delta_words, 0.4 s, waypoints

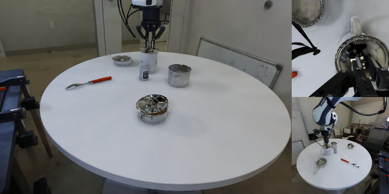R 26 241 860, 0 100 1, 99 0 10, 17. Camera 361, 2 51 86, 100 -3 0

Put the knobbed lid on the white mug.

R left 2 near 4 tipaway 0 close 17
